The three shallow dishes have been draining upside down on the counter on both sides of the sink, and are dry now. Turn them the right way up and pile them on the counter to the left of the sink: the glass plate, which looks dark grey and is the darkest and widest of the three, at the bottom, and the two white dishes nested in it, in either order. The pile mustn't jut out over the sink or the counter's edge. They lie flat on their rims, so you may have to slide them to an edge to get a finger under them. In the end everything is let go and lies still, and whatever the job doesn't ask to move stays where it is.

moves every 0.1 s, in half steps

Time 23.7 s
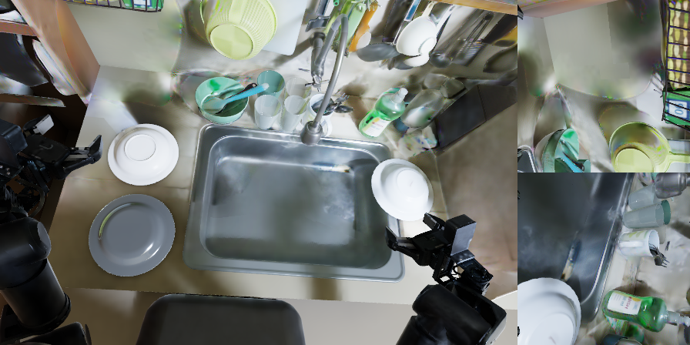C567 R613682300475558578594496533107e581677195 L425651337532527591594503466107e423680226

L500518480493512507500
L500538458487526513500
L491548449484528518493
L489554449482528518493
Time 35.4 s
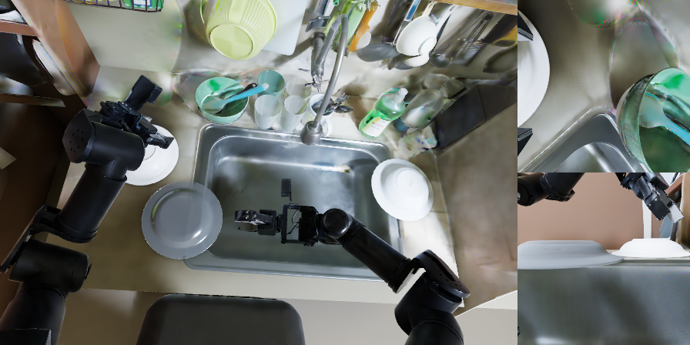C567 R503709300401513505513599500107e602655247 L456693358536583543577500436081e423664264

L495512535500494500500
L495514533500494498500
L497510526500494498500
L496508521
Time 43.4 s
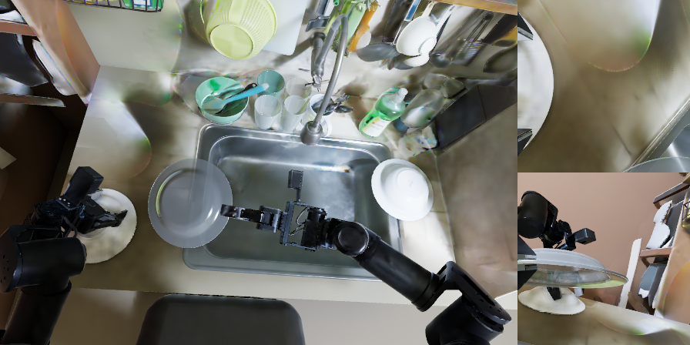C567 R499676299401500515504597526004e613649238 L429706307532582548581503441082e410675207

L494516440494500497500
L490516439494500497500
L500500500500500500500
L500500500500500500500
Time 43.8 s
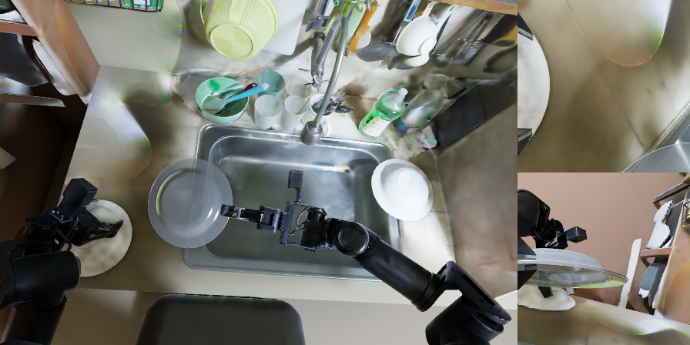C567 R499676299401500515504597526004e613649238 L428706302532582547581502442081e411675201

L504496502
L501502488
hold
hold
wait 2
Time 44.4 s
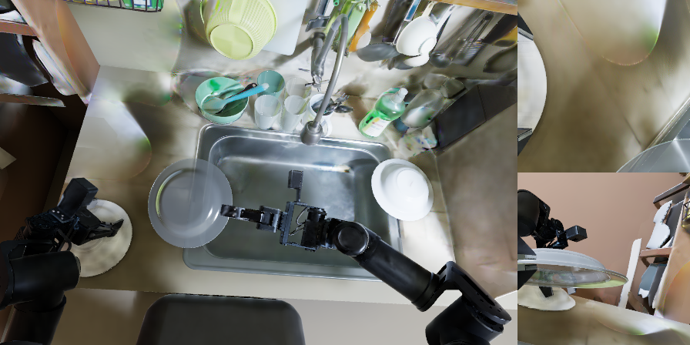C567 R499676299401500515504597526004e613649238 L428705302533581548580503440081e411675200

L499502490500500500460
L498502484500500500460
L496500480500500500471
L494504479498498500489
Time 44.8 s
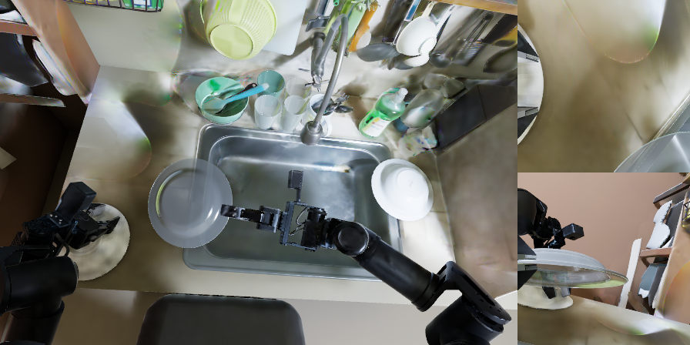C567 R499676299401500515504597526004e613649238 L428705300533581549580503440043e412674197

L496506476
L496504476
L496504478
L496504478
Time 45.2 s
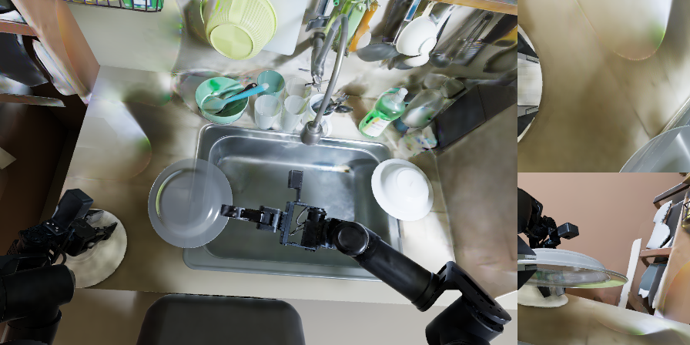C567 R499676299401500515504597526004e613649238 L427705296533581548580503441042e413673193

L498504478
L496504478
L496502478
L496502478
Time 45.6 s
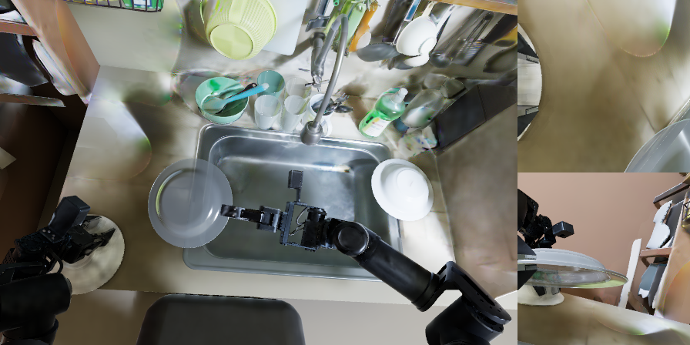C567 R499676299401500515504597526004e613649238 L427705293533581548580503441041e414672189

L496504478
L496504478e496486476
L496502478e494484477
L492502479
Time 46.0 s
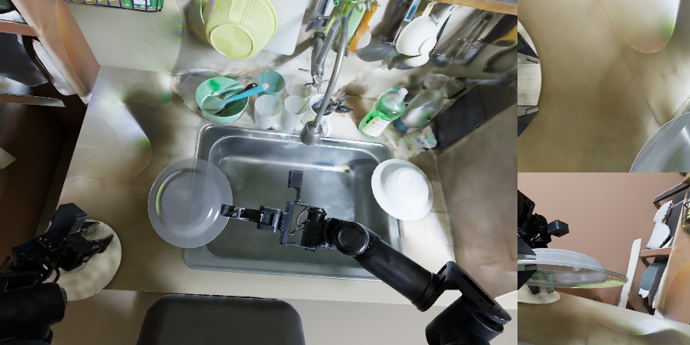C567 R499676299401500515504597526004e613649238 L426705288533581548580503440041e414669184

L494502479
L494502479
L497504486
L497504488
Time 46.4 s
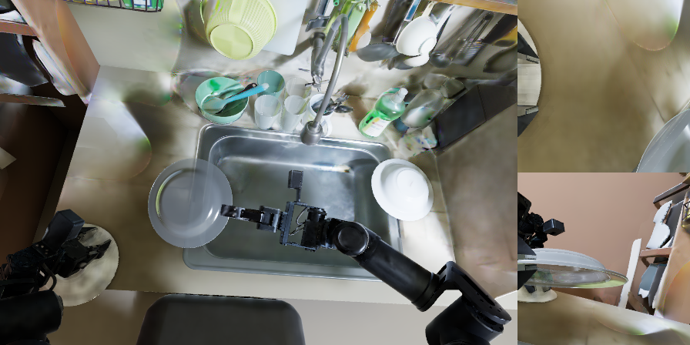C567 R499676299401500515504597526004e613649238 L425705285533581548580503440041e415668180

L497502486e492486485
L497502486e490486485
L492502485
L494502484
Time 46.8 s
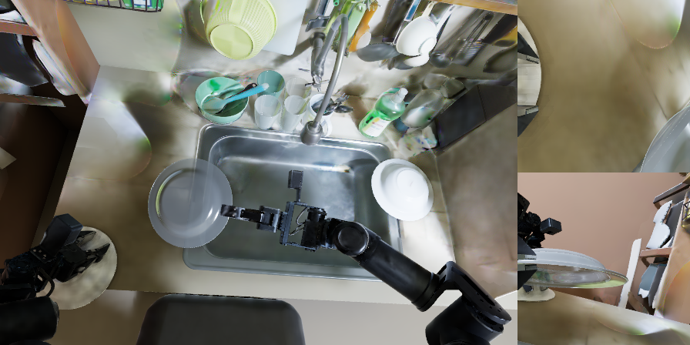C567 R499676299401500515504597526004e613649238 L425705283533581548580503440041e414666178

L495502486
L497502492
L498502496
hold
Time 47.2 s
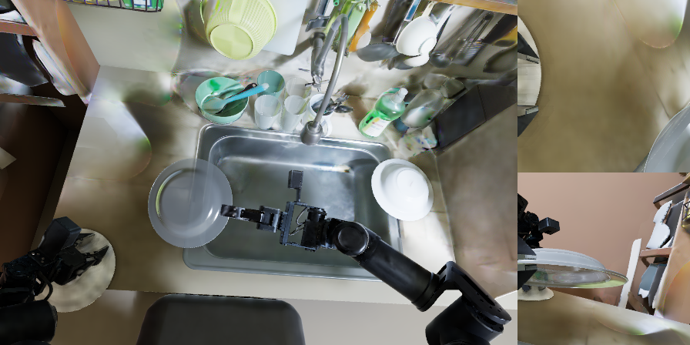C567 R499676299401500515504597526004e613649238 L425705282533581548580503440041e415665176

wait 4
L500490498
L500478498
L493464493513510507500
L487454487526516516500
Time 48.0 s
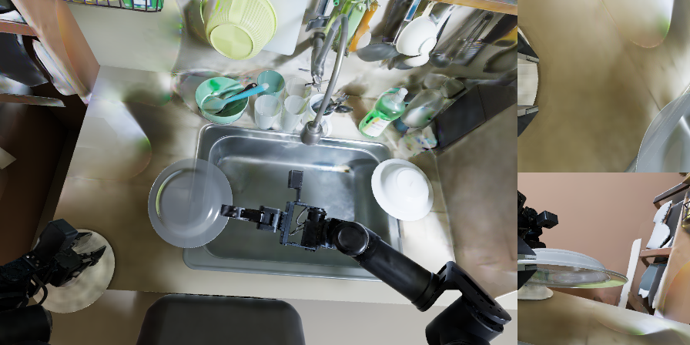C567 R499676299401500515504597526004e613649238 L424700281533579552577509437041e416662172

L477464472526514517500
L477470468526516516500e516424422
L472480465526516517500e505412425
L466490459522516520500
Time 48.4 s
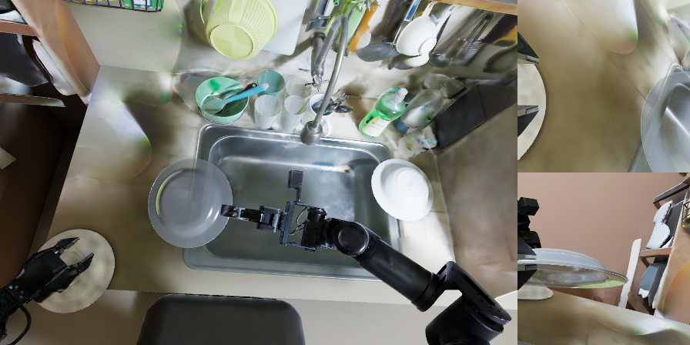C567 R499676299401500515504597526004e613649238 L421693277531571563568530433041e420650159

L468496457522514518500
L468494459524514518500e496420458
L470494459524516516500e479416468
L472496457522518518500
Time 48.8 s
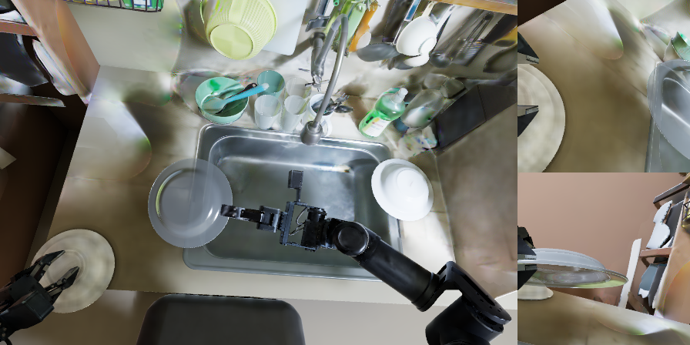C567 R499676299401500515504597526004e613649238 L416690270531562573555551434041e421635150

L472496461524516516500
L470496463526516516500e473452495
L468500461526516517500e460452500
L471508453522518518500
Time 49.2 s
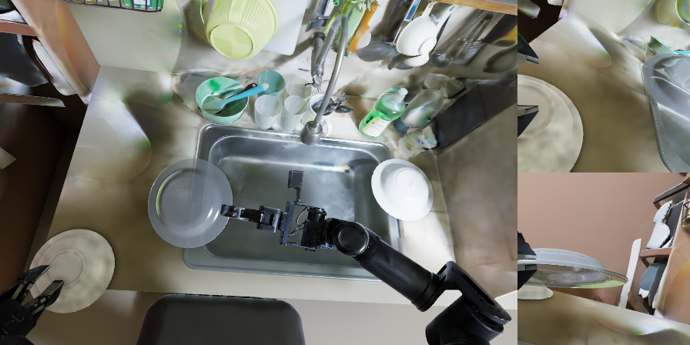C567 R499676299401500515504597526004e613649238 L410689261534548581538571441041e417627149

L467514453524518516500
L462518458526516517500e475510513
L460524458528516517500e474518517
L463528451526518516500
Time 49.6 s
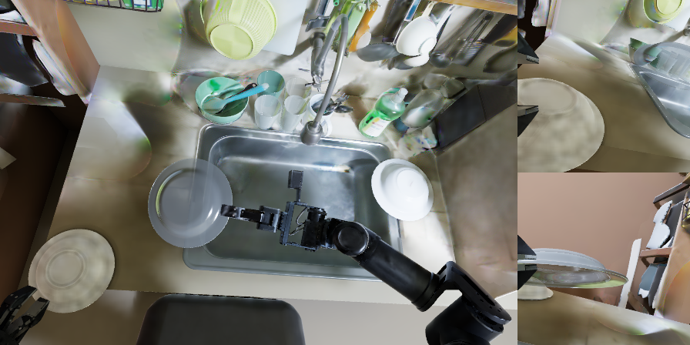C567 R499676299401500515504597526004e613649238 L403693251540537584521586453041e413630151

L459528456526516516500
L458524462528514515500
L463526470530514515500e489548527
L470528479530514515500e480528524
